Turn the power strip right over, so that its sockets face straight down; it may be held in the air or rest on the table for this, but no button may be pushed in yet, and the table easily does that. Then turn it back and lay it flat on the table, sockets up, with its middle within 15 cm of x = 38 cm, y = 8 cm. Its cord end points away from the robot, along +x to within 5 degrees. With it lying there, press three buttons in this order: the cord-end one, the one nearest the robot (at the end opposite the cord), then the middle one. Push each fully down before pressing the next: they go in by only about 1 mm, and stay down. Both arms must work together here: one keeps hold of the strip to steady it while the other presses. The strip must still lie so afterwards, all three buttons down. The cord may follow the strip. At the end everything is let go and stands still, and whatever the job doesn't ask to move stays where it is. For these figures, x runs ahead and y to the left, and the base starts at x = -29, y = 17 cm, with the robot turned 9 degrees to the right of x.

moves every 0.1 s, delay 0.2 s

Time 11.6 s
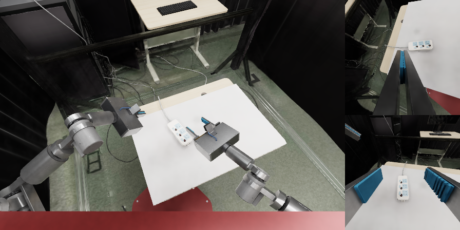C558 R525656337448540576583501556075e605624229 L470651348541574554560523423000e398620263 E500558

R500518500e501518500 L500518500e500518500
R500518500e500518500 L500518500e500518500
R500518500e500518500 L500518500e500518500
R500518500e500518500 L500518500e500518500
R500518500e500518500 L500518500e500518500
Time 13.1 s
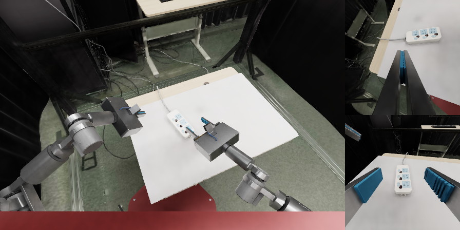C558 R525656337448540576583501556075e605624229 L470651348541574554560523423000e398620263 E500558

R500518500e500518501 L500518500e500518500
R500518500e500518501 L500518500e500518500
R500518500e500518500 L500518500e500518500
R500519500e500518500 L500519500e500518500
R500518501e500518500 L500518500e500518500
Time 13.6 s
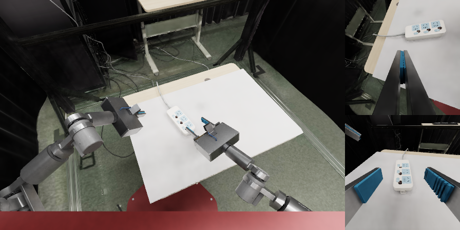C558 R525656337448540576583501556075e605624229 L470651348541574554560523423000e398620263 E500558

R500518500e500518500 L500518500e500518500
R500512500e501512500 L500513500e500512500
R500506500e501506500 L500506500e500506500
R500503500e500504500 L500503500e500504501
R500503500e501505500 L500503500e500504501
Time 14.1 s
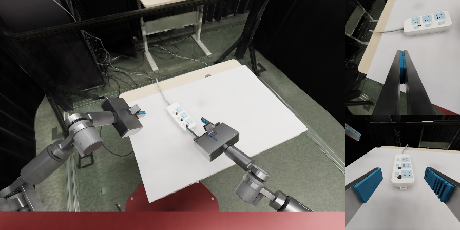C558 R525657337448540576583501556075e605624229 L470651348541574554560523423000e398620263 E500558

R501503500e501506501 L500503499e500505501
R500504500e500505500 L500504500e500505501
R500503500e500504500 L500503500e501503501
R500503500e501504501 L500503500e501504501
R500502500e501505501 L500503500e500505502
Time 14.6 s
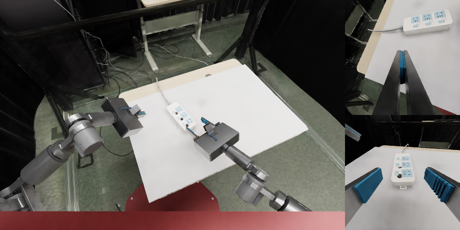C558 R525657337448540576583501556075e605625229 L470651348541574554560523423000e398620262 E500558

R500503500e500506500 L500503500e500505502
R500504500e500505500 L500503500e500505501
R500502500e500503500 L500502500e500503501
R500503500e500504500 L500503500e500504501
R500503500e501505501 L500503500e500505501
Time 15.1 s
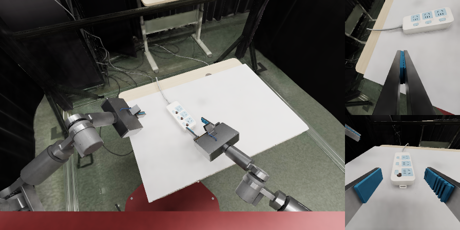C558 R525657337448540576583501556075e605625229 L470652348541574554559523423000e398620262 E500558

R500503500e501506501 L500503500e500506502
R500504500e500505500 L500504500e500505501
R500503500e500504500 L500503500e500503501
R500502500e501505501 L500503500e500504501
R500503500e501505501 L500503500e501505502
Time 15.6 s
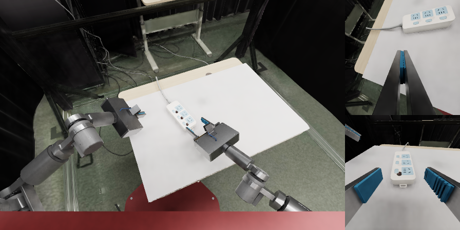C558 R525657337448540576583501556075e605625229 L470652348541574554559523423000e398620262 E500558

R500503500e500503500 L500502500e501503501
Re500501500 Le500501501
Re500501500 Le500501501
Re500501500 Le501501501
Re500501500 Le501501501
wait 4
R502507498
R503514496
R503519495500499500500
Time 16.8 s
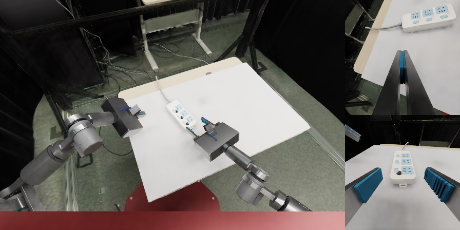C558 R525657337448540576583501556075e604624228 L470651348541574554559523423000e398620262 E500558

R502521496
R501518498
R499514500499499500500
R497507503
R497502506
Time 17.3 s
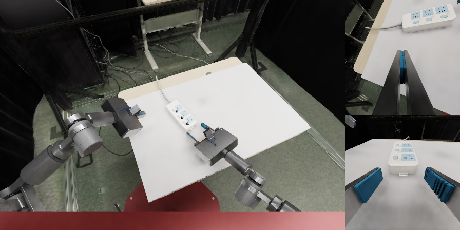C558 R526666336447540575582501557075e602625225 L470651348541574554559523423000e398620262 E500558

R496500506
R496500505
R498500502
hold
hold
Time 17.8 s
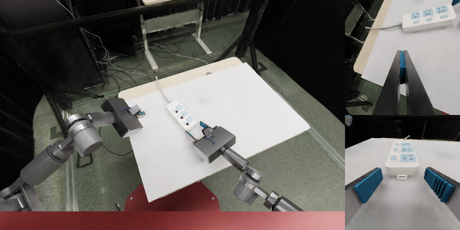C558 R525667338447541575582500558075e601625228 L470651348541574554559523423000e398620262 E500558

hold
R499502501
R498504502501500501500
R496504504
R495504505
R492502510
R490502514
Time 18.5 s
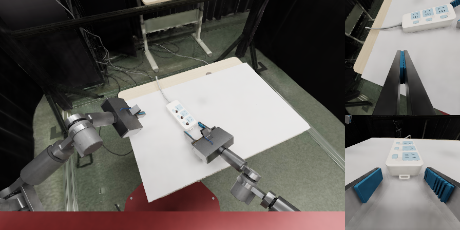C558 R523669339447540575582501558075e598625228 L470651348541574554559523423000e398620262 E500558

R489500516
R489500516
R489500514
R490499513
R493499510
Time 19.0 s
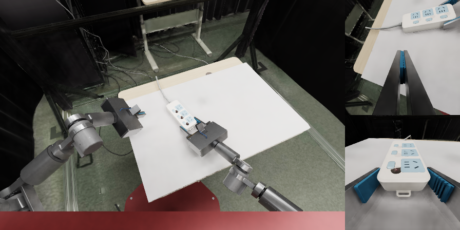C558 R519669346447540575582501558075e593626235 L470651348541574554559523423000e398620262 E500558

R495499507
R497500504500500500480
R499500501500500500480
R500501500500500500486
R500501500500500500486
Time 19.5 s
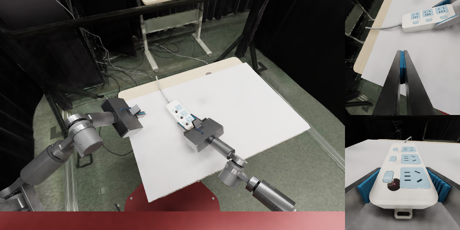C558 R516669350447540575582501558069e590625239 L470651348541574554559523423000e398620262 E500558

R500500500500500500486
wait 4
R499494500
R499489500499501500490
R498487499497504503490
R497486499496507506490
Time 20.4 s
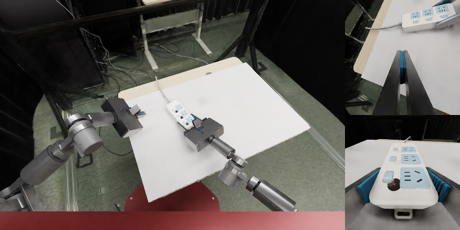C558 R516668350447541575582501557069e589625238 L470651348541574554559523423000e398620262 E500558

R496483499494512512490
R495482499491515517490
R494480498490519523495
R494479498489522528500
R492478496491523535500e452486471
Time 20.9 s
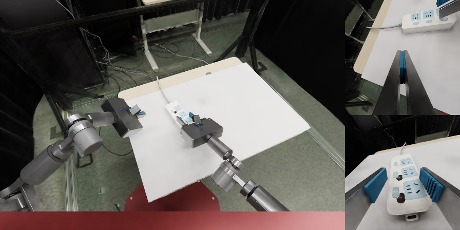C558 R514659350454539580589525539057e581625233 L470651348541574554559523423000e398620262 E500558

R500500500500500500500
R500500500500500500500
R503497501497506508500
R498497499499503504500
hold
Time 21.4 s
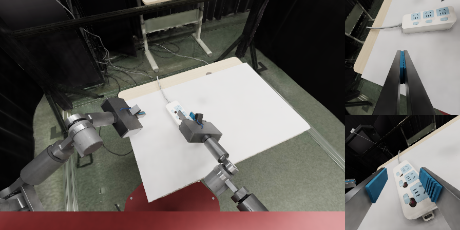C558 R513653350461535585584550518056e570623226 L470651348541574554559523423000e398620262 E500558

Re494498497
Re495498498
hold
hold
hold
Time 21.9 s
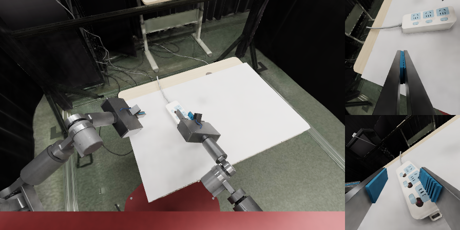C558 R513653350462534586584552517056e566622224 L470651348541574554559523423000e398620262 E500558

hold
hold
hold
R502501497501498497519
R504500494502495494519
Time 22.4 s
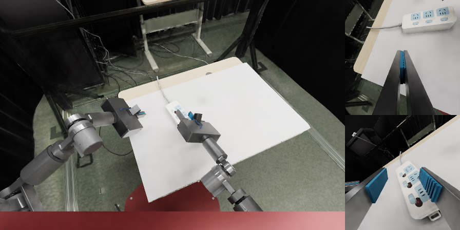C558 R513653350462534586584551517056e568622224 L470651348541574554559523423000e398620262 E500558

R509501487505492489506
R512502483507489484500
R513504481507488482500e555507506
R514505481506488482500e553504508
R515508481507488481500
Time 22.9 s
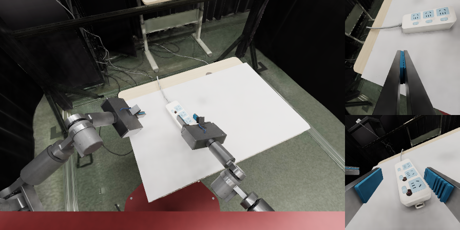C558 R517653343456536582589531534074e583625224 L470651348541574554559523423000e398620262 E500558

R513509481507488482500
R510508486505491487500
R507506491503494492500
R503503496502497496500
R501501499
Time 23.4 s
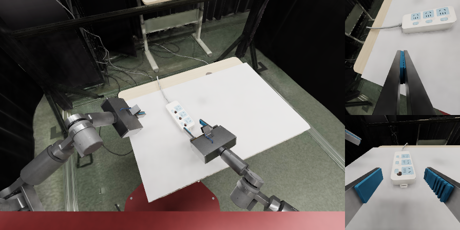C558 R523656335452540578586503551074e601625226 L470651348541574554559523423000e398620262 E500558

hold
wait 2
R501507499
R502514498
R502519497
R501521498499500500500
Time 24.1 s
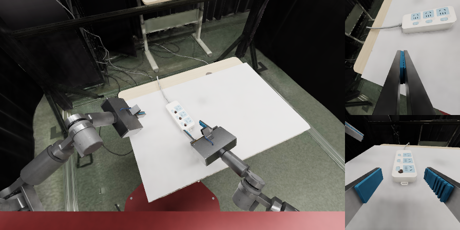C558 R523658334451539578585500553074e602625226 L470651348541574554559523423000e398620262 E500558

R499518500
R499513501
R498507504
R496502506
R496499506
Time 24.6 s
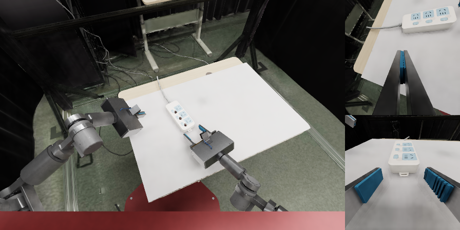C558 R523666334451540577585501553074e597625223 L470651348541574554559523423000e398620262 E500558

R497500505
R498500503
hold
hold
hold
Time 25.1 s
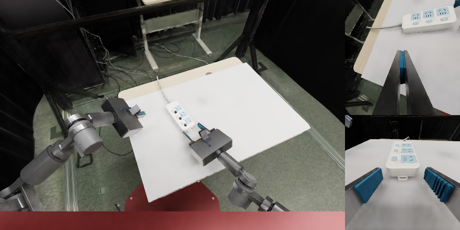C558 R522666336451540578585501553074e596626225 L470651348541574554559523423000e398620262 E500558

R500502501
R499504502
R497505504
R496505506
R493503510
R491502514
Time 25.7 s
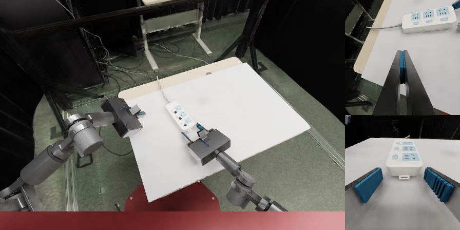C558 R521668337451540577585501553074e593626226 L470651348541574554559523423000e398620262 E500558

R490501516
R490500517
R490499515
R491499514
R493500510
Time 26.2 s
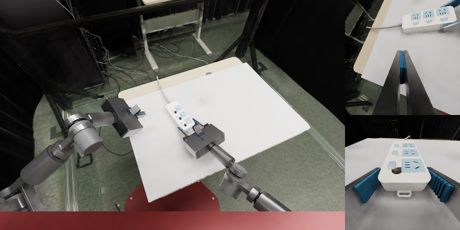C558 R516669345451540577585500553074e588626232 L470651348541574554559523423000e398620262 E500558

R495499508
R498500504500500500480
R500500501500500500480
R500500500500500500486
R500500500500500500486
